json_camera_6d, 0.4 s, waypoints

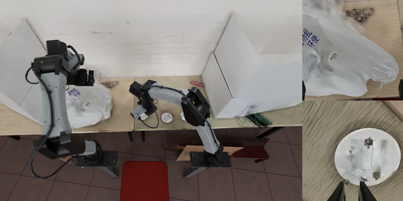R -24 73 939, -3 53 85, -67 -64 38, 17. L -315 -90 714, -2 6 100, 100 1 2, 98. Camera 867, 3 -54 -84
{"right": {"position": [-0.024, 0.073, 0.939], "rotation": [-0.740, 0.559, -0.373, -0.672, -0.639, 0.375], "gripper": 0.017}, "left": {"position": [-0.315, -0.090, 0.714], "rotation": [0.004, -0.998, 0.056, 1.000, 0.006, 0.023], "gripper": 0.098}}

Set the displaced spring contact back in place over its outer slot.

{"right": {"position": [-0.023, 0.095, 0.957], "rotation": [-0.741, 0.563, -0.365, -0.671, -0.606, 0.428], "gripper": 0.016}, "left": {"position": [-0.315, -0.090, 0.714], "rotation": [0.004, -0.998, 0.056, 1.000, 0.005, 0.023], "gripper": 0.098}}
